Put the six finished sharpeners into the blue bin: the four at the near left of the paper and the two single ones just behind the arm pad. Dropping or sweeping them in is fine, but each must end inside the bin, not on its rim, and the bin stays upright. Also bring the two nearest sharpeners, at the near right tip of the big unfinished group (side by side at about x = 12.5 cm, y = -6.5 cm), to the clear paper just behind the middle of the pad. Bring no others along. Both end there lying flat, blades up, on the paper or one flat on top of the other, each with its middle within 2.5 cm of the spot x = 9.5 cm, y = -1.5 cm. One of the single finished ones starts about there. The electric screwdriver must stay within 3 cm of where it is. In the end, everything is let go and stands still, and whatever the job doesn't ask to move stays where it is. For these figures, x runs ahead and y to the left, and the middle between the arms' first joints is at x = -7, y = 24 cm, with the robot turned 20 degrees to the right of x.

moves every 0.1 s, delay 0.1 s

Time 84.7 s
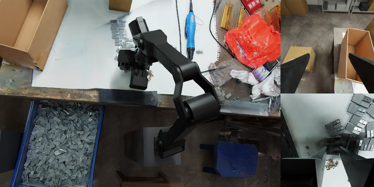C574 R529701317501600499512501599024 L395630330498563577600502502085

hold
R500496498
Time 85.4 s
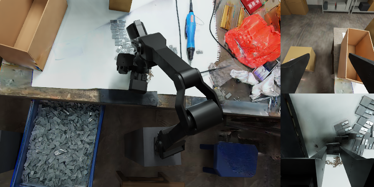C574 R527699312501600498511502599024 L395630330498563577600502502085

R479503485
R484505490
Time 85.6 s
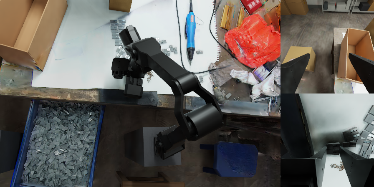C574 R523699308502600498511502599024 L395630330498563577600502502085

R492506496
R497507499
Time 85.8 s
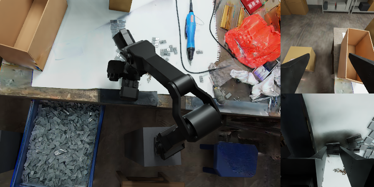C574 R520700306502600498511501599024 L395630330498563577600502502085

R500504500
hold
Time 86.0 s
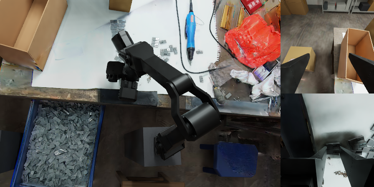C574 R520701306502600498512501599024 L395630330498563577600502502085

hold
hold
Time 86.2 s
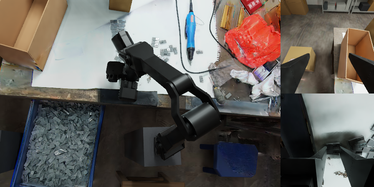C574 R520701306501600499512501599024 L395630330498563577600502502085

R500500500500500500514
R500499500500500500512
R500494500500500500509
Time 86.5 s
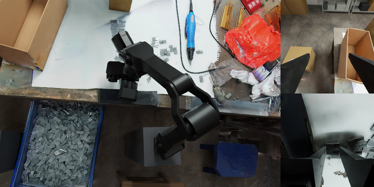C574 R520701306501600498511502599033 L395630330498563577600502502085

R500489501
R500473501500500501529
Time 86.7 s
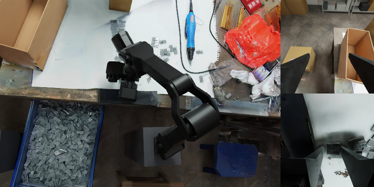C574 R520700306501600498511501599037 L395630330498563577600502502085

R500460501500500500529
R500459501500500500538
